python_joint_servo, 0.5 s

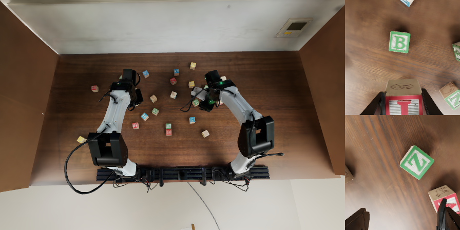R joints 15 109 82 -56 -9 -47, 365 -120 82, 7 19 -98, 91 -41 -2, 62. L joints -3 101 80 -59 -6 -20, 369 250 122, 19 9 -98, 35 -94 -2, 29. Camera 38 53 933, 30 0 -95, -1 -100 0
right.servo_j([0.262, 1.899, 1.428, -0.985, -0.165, -0.820])
right.gripper.move(0.062)
left.servo_j([-0.045, 1.757, 1.405, -1.024, -0.106, -0.346])
left.gripper.move(0.029)

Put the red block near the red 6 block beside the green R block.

right.servo_j([0.094, 2.103, 1.740, -1.190, -0.249, -1.399])
left.servo_j([-0.273, 1.575, 1.206, -0.974, -0.129, -0.442])
left.gripper.move(0.000)
